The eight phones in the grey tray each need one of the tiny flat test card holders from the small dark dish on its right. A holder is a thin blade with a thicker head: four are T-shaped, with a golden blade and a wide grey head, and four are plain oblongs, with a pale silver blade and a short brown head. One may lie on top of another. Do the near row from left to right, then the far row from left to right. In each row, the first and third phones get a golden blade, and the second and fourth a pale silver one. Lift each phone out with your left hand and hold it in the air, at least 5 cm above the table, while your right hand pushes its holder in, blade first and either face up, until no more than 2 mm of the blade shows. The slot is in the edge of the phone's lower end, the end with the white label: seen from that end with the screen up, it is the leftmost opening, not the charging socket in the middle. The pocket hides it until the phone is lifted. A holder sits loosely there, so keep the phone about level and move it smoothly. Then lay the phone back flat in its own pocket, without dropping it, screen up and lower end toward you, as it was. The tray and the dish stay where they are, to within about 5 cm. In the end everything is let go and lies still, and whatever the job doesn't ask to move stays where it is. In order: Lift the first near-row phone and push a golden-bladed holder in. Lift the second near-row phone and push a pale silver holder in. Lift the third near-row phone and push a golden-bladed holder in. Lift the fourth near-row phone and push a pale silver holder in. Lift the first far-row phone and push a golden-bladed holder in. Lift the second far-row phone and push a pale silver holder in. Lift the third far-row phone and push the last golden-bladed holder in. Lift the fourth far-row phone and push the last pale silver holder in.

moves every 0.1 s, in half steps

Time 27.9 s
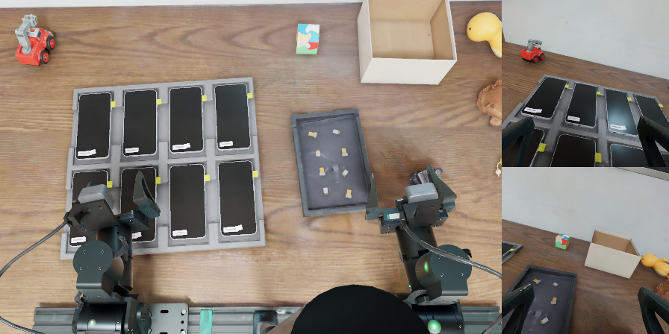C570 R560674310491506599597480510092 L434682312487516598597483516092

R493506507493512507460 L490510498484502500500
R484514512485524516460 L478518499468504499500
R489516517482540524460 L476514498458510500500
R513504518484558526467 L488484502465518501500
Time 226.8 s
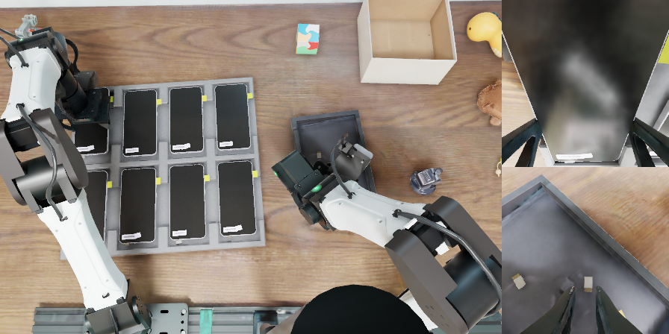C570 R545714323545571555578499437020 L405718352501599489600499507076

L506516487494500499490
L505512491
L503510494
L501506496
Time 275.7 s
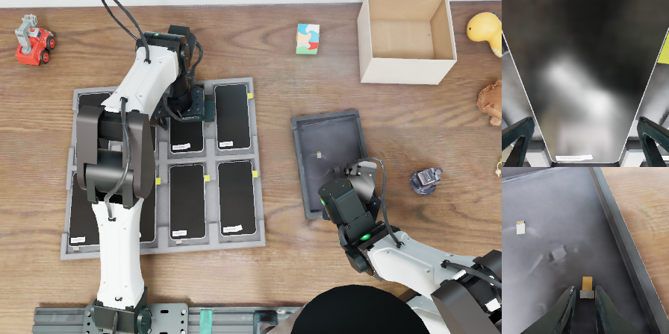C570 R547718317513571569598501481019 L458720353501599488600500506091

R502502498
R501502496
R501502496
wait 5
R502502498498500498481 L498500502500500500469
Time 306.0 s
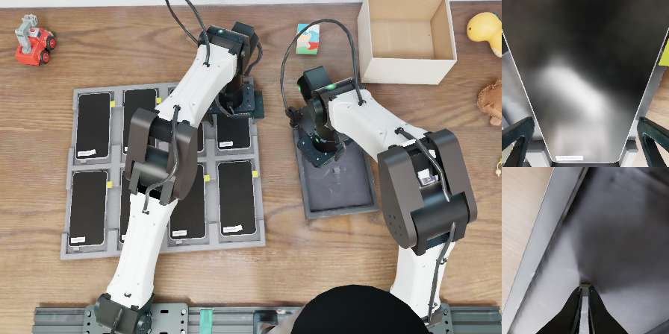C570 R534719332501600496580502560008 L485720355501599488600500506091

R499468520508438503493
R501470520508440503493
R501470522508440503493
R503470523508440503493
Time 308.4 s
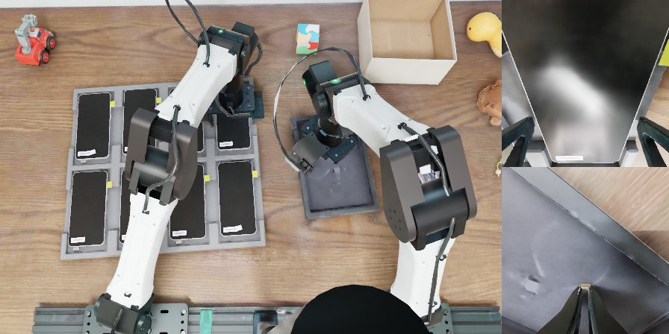C570 R537719335501600496435503576008 L485720355501599488600500506091

R503496509
R503496509
R503496509
R503496509
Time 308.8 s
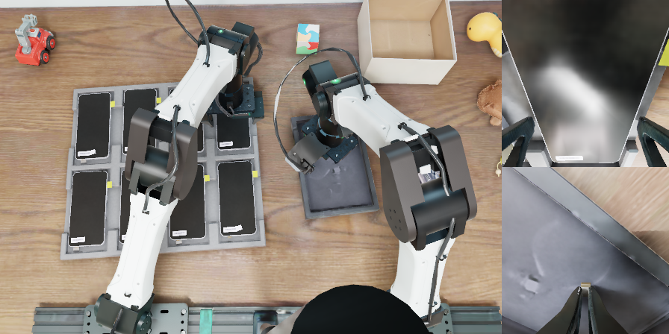C570 R537719335501600496434503575008 L485720355501599488600500506091

R503496507
R503496507
R503496507
R503496507
R503496505
R503496505
R503496505
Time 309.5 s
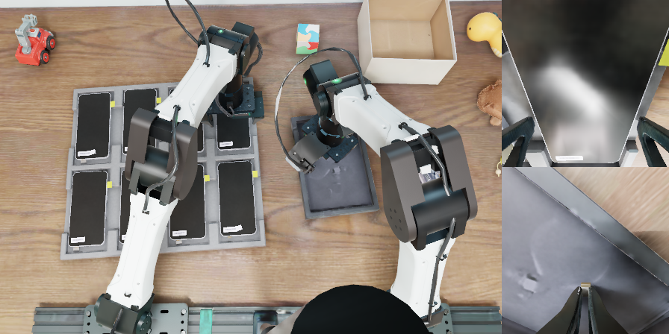C570 R537719336500600497434502575008 L485720355501599488600500506091

R502496502
R502496502
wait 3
R502498500500500500514
R500498500500500500513
R500498498500500500510
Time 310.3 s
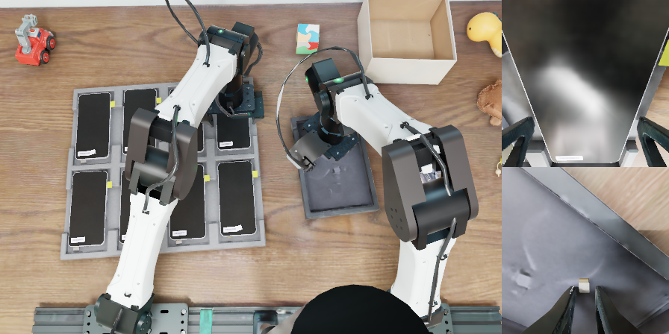C570 R538719337500600499435501576019 L485720355501599488600500506091

R497498491
R495498491
R495498491
R497498493
R497498493
R497486493
R499472496
R498472500505514505500
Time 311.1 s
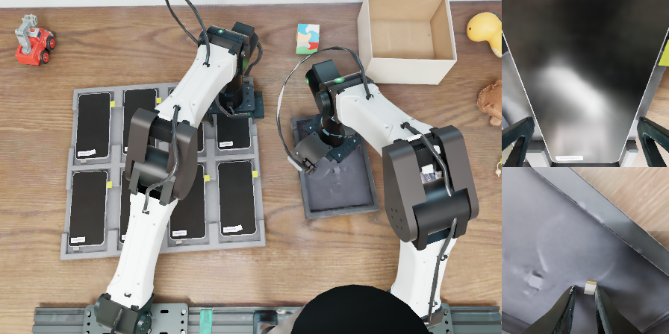C570 R538718335501600496435504576019 L485720355501599488600500506091

R492470511515528510500
R490474511518540513500
R492484501516548515500
R492492497514554516500
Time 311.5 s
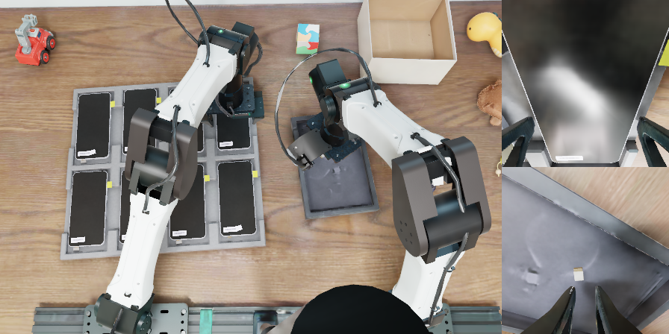C570 R538715337498600505445495584019 L485720355501599488600500506091

R493494495511556518500
R490492497513558520500
R490490498513558520500
R490490497513558520500
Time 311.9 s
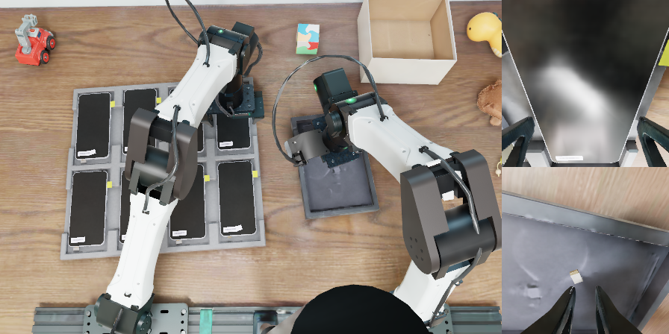C570 R537715336494598516473483595019 L485720355501599488600500506091

R490490498513558520500
R492492497513558520500
R492492497513556520500
R493494495513556518500
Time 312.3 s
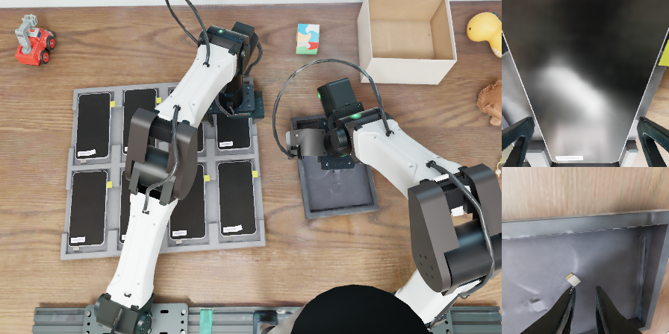C570 R536715336490596526500473596019 L485720355501599488600500506091

R492494497513556518500
R494494499514558516500
R496494499514558516500
R498494500516558517500
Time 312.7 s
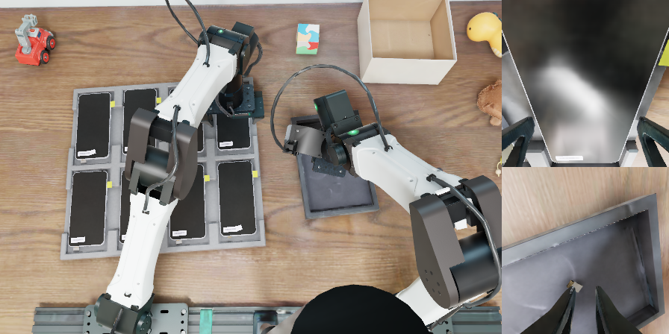C570 R535715336491593536527467591019 L485720355501599488600500506091

R500494500516560517500
R500494498516560517500
R502494500516560517500
R502492500516560517500
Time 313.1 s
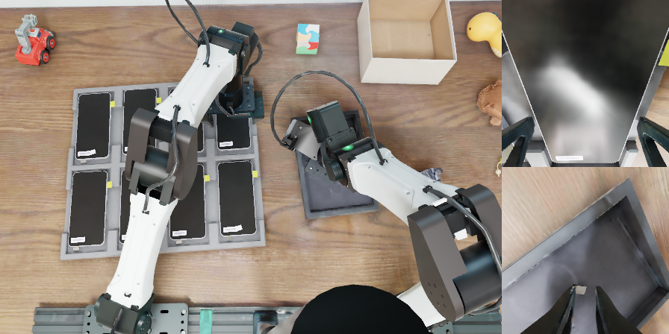C570 R534715335496589544551464578019 L485720355501599488600500506091

R504492503518560517500
R502492502520560517500
R504492503520560517500
R504492503520560517500
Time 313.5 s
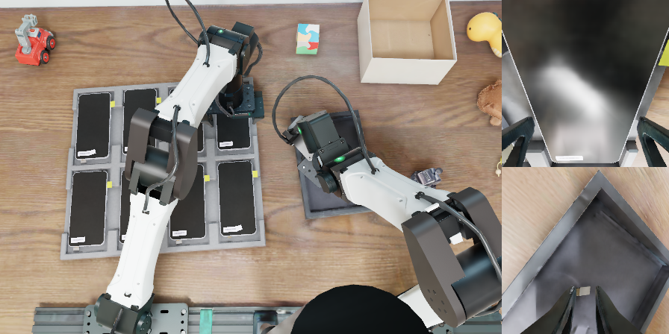C570 R533715335502586551570463561019 L485720355501599488600500506091

R506492503520560517500
R506492503520562517500
R506494503520562517500
R508498503520562515500
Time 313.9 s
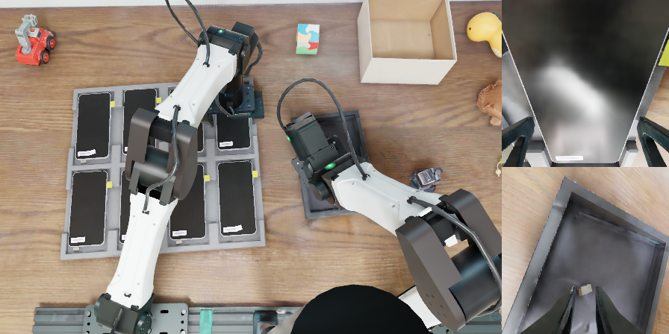C570 R533714335511582557587465534019 L485720355501599488600500506091

R508502503520562515500
R508504503520560515500
R505504507520560515500
R502500510522560515500
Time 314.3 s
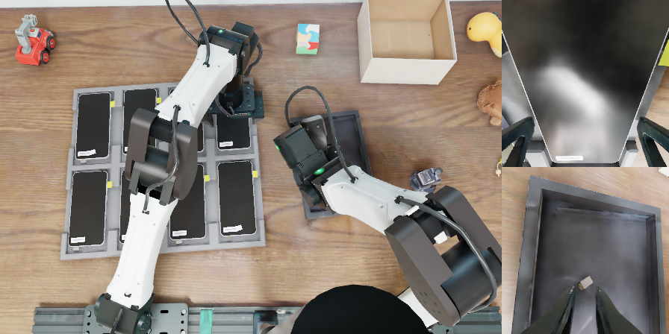C570 R534715333522579557595468507019 L485720355501599488600500506091

R498494514524562516500
R495490517526562516500
R495490519528562516500
R495492517530560517500
